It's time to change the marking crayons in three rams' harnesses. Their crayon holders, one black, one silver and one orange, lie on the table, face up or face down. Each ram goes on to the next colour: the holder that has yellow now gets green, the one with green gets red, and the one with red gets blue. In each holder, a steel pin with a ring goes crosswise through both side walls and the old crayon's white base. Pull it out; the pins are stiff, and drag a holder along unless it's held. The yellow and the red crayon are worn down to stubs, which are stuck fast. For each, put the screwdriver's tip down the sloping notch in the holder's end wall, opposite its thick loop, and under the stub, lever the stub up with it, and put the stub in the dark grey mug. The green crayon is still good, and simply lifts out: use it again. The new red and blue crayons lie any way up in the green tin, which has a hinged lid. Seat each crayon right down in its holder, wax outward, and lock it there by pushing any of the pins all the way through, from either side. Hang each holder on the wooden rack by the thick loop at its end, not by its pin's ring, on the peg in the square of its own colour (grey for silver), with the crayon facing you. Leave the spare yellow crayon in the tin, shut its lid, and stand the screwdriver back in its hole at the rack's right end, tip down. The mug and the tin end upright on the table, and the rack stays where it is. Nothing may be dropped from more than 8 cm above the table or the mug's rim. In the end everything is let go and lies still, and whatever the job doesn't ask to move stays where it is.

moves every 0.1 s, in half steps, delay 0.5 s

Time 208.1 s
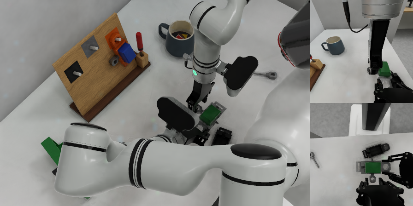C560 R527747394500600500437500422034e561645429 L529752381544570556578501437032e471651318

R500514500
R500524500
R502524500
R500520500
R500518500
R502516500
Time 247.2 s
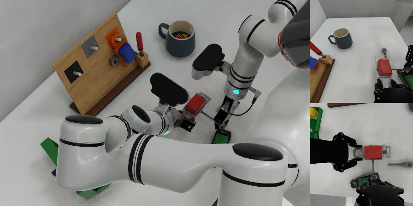C560 R541753383491599488561515578020e587673430 L519753388535582545579500438032e471647320

R487500511
R478500516
R474500519
R474500519
R476500517
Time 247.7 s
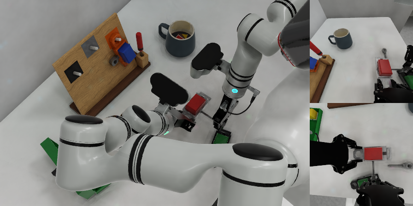C560 R541753383491599488560515578020e587672430 L519753388535582545579501439032e471647320

R485500510
R489500509
R487500511
R489498507
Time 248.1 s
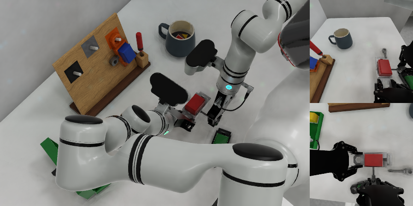C560 R536753387490599489560515579020e585671431 L519753388535582545579500439032e471647320

R491498505
R487500509
R485500510
R494498501
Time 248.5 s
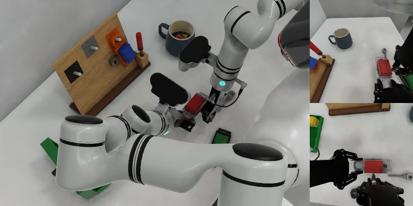C560 R533753389490599489560515579020e584670431 L519753388535582545579500439032e471647320

R502498498
R504500496
hold
hold
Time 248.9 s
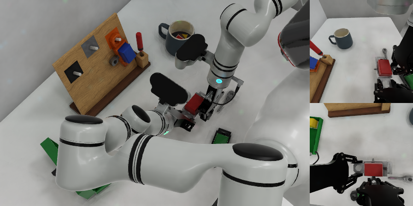C560 R532753390491599488560515579020e583670431 L519753388535582545579501439032e471647320

hold
hold
R498500500500500500516
R498500500500500500516
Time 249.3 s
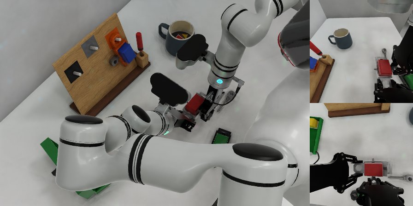C560 R533753389490599488560515578020e584670431 L519753388535582545579500438032e471647320

R500500500500500500512
hold
hold
hold
hold
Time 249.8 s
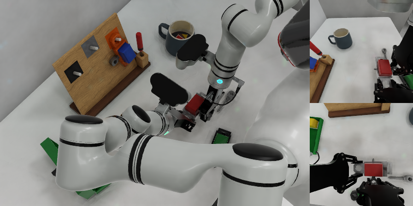C560 R533753390490599489560515579028e584670431 L519753388535582545579500438032e471647320

R504476502
R505450507
R512454521
R521470531
R533478544 L489494507503508508490
R540478553 L481488512506514515490
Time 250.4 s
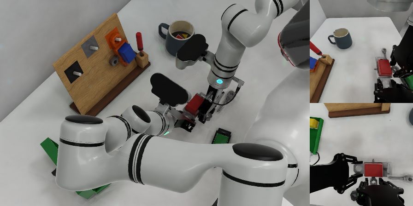C560 R533751389490599488560515578035e584669432 L519753388535582545579500438032e471647320

R545478562 L474484515508514519490
R530486540 L485490508503508512490
R530486540 L480486514504512517490
R537480546 L470482517507518525490
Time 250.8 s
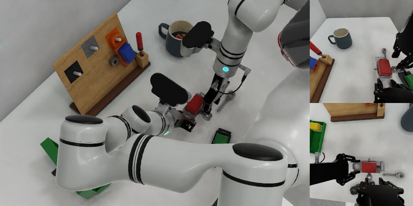C560 R536744394490599488560516579035e587665437 L519753388534583545577502437032e471646321

R529486542 L476482517506514519490
R512496517 L476480519506516519490
L468480518505522527490
L463474524507524531490
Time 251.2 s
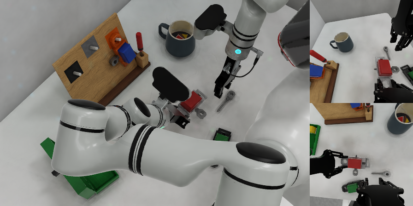C560 R543740403490599488559516579035e596662443 L514751390529585545571513431032e472640326

L465472528507524531490
L465474526505524531490
L467472528505526531490
L467472526503526530490
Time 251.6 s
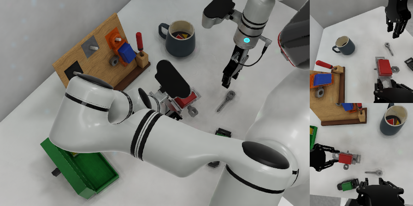C560 R547738408490599488560515578035e601660445 L509748393521587545560525424032e474633331

L465474524501526530490
L465474526501526530490
L465474524499524530490
L465476524497526530490
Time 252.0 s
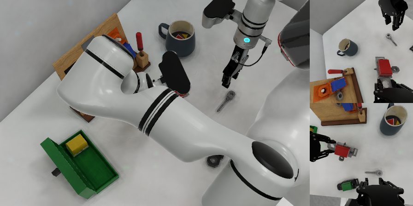C560 R547738408490599489560515579035e601660445 L500742398508589545536540416032e482622341

L465476526497526530490
L461476524497524530490
L465474522495526530490
L465474524495526530490
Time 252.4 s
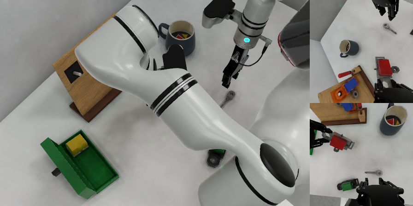C560 R547738408490599489560515579035e601660445 L492737402497590544512544411032e490615347

L463476522492524531490
L463476522490524531490
L465476524491526529490
L461476522491524529490
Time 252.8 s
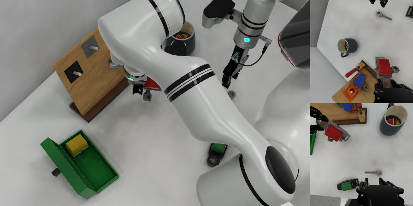C560 R547738408490599488560515579035e601660445 L485733407486589543486541410032e498611352

L460476520489522529490
L476484513492514517490e500502500
L481486512494510513490e494504499
L471486509492512517490
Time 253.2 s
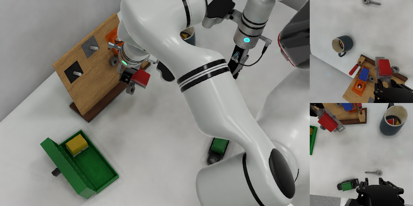C560 R547738408490599488560515579035e601660445 L477728412474587542462530413032e505609355

L471484511492514519490
L485494506495508509490
L487494507495506507490
L485492506495506509490
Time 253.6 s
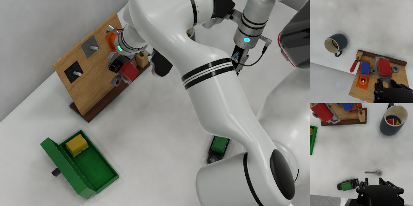C560 R547738408490599488560515579035e601660445 L472724415467585540448518417032e507610356

L485492504495506509490
L487492505495506509490
L487492507497506508490
L487492505497506508490
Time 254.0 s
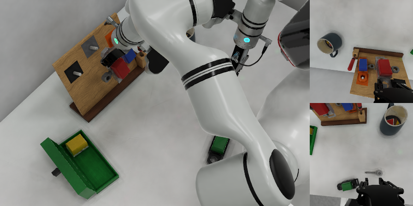C560 R547738408490599488560515579035e601660445 L468722417462584539440510420032e507610356

L487492505495504507490
L490494503497502506490
L496498502
hold
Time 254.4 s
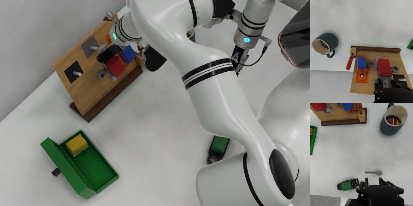C560 R547738408490599488560515579035e601660445 L466721418459583538436504423032e507611357

hold
hold
hold
hold
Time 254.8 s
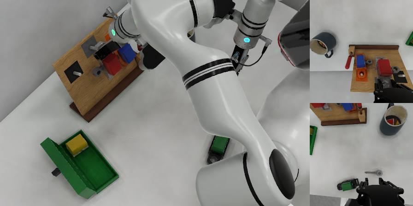C560 R547738408490599488560515579035e601659445 L465720418457582537435500424032e507612357

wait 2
R502508502502484500500 L489508507
R504516502506468501500 L480516516
R507520505506464501500 L480522516
R504518504506462501500 L484524514
R505518507506464501500 L486520515
R504520504506464501500 L486518513
R505520507506466501500 L489516507
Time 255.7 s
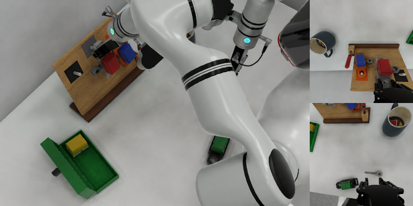C560 R548740408491599489550514585035e601659446 L462721421456582538434500425032e506614357

R503520506506464501500 L492514501
R505520507506464501500 L496510498498500500514
R503520506506464501500 L500506498498500500514
R504520504506464501500 L502502498500498498511
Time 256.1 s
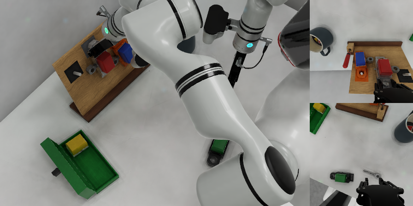C560 R549743409493599490527511596035e600658446 L459724423456582537435500424032e503620358

R504520504506464501500 L502504496
R506520503506462501500 L516480486
R504518504504462498500 L527456475
R504518504504464498500 L522450486
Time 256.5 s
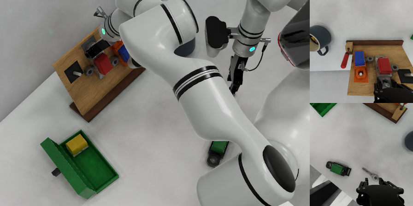C560 R550748410495600493496507600035e598657446 L458726424456582537435499424043e502623358

R504520502504464498500 L513464493502502498500
R506520503504462498500 L518494486501498488500
R504520502504464498500 L520512482502492478500
R504520502504464498500 L527526471503486470500
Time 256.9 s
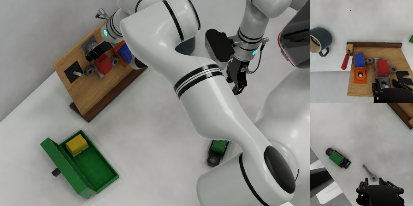C560 R551752411496600495468503595035e596657446 L461723421457583536436500423045e503619357

R504520502504464498500 L528530463504482466500
R504520504504464498500 L534530464504482464500
R504520502502462498500 L534528464506480466500
R502512502502478500500 L537528460504478466500
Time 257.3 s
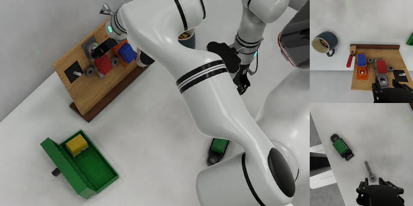C560 R552756412498600498443501582035e593656446 L466720419463585537436506423045e501612354

L539526462504476466500e452514462
L537524462504474468500
L537526458501476470500
L541524460501474470500
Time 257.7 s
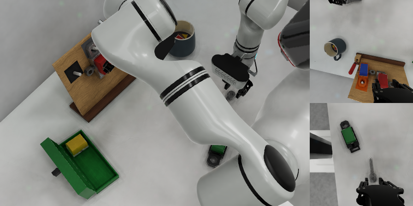C560 R553760413500600500423500563035e591656445 L473726412480591536450523416045e492613348

L541524460501472470500
L543522463501474472500
L543522463499472472500
L544522463499472472500
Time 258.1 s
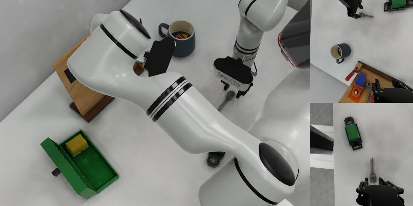C560 R553760413500600500421500562035e591656445 L482731404496593537471534410045e484616341

L543522461499472472500
L545522459499470472500
L545522461499468474500
L545522461499470474500
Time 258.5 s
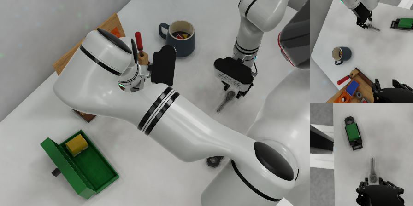C560 R553760413500600500421499562035e591656445 L491736397508592537497538407045e478619335

L545522461499470474500e478536461
L543524459499468474500
L547522459501472476500
L547522459499470476500
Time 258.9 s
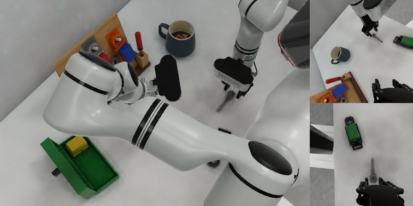C560 R553760413500600500421499562035e591656445 L501740389518590540524535410045e474624329

L547524457499468476500
L549526457499468474500
L551528456499468474500
L551528458499468476500
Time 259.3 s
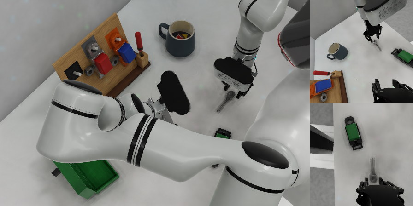C560 R553760413500600500421499562035e591656445 L510745381525586545548529417045e470631322

L553526458501468476500
L548524463502470478500
L542524465502474480500
L533518474502480484500
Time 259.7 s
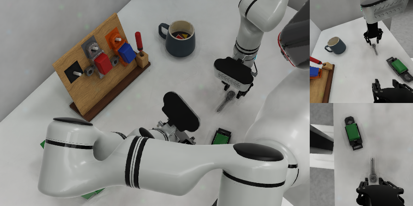C560 R553760413500600500421499562035e591656445 L520750373529581551570519431045e469643311

L518512482499488492500e516528468
L515510488501490494500
L515510490503488492500
L518512484503490492500
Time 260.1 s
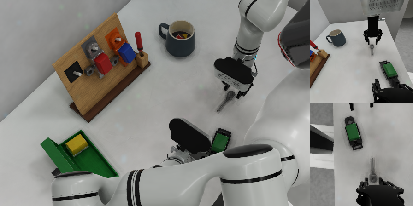C560 R553760413500600500421499562035e591656445 L529754366530576558584508447045e471656298

L515510488501492494500e519520476
L513510489500492496500e514514485
L509506495502494498500
L509506493500494496500
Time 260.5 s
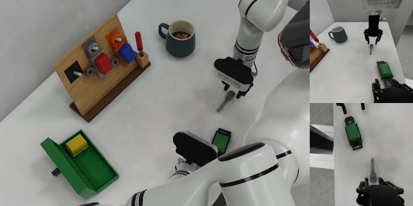C560 R553760413500600500421499562035e591656445 L532757363529573562589504454045e475662289

L509506495502494496500
L509506493502496496500
L507504493
hold
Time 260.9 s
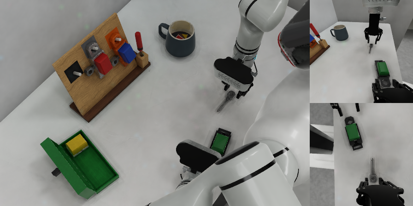C560 R553760413500600500421499562035e591656445 L535759361528572564591502459045e479667283

hold
hold
R498516502 L505514511
R495530506 L508530519
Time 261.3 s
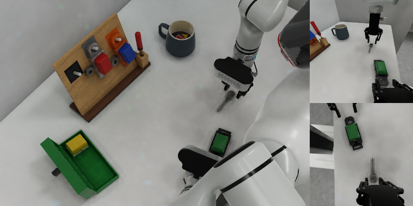C560 R553760413500600500421499562035e591656445 L536760360527570566592500461045e483669279

R498532504 L511526523
R498528502 L514520520
R500514500 L509510513
L505500507e497502512
R500500500500498500474 L502498502500500500475
